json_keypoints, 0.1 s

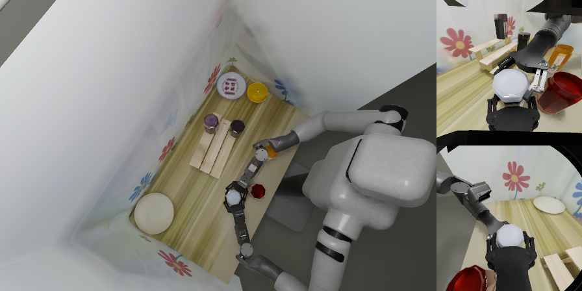R 307 249 138, 5 93 -38, 100 -6 -1, 72. L 305 250 85, 63 -70 -35, -74 -67 1, 70. Camera 386 260 1259, 10 -17 -98, -87 -50 0
{"right": {"points": [300.8, 137.8, 183.6, 261.0, 251.6, 139.0, 352.5, 246.2, 137.8]}, "left": {"points": [229.9, 333.0, 127.0, 271.8, 219.3, 85.2, 338.5, 279.8, 84.5]}}

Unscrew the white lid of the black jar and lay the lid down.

{"right": {"points": [328.8, 140.3, 186.5, 285.4, 245.6, 141.0, 335.3, 254.0, 141.0]}, "left": {"points": [254.1, 350.1, 127.4, 287.3, 239.8, 85.4, 330.7, 264.2, 85.4]}}
